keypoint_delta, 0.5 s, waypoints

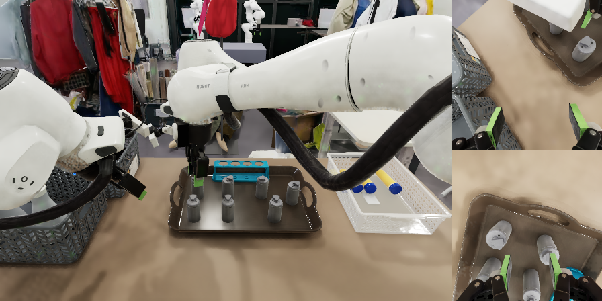R -80 432 593, -7 100 -3, -34 0 94, 54. L -225 390 496, 21 85 48, 84 9 -53, 85. Camera 532, 0 51 86, 100 0 0

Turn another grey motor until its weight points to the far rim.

R505508538486498498487498489
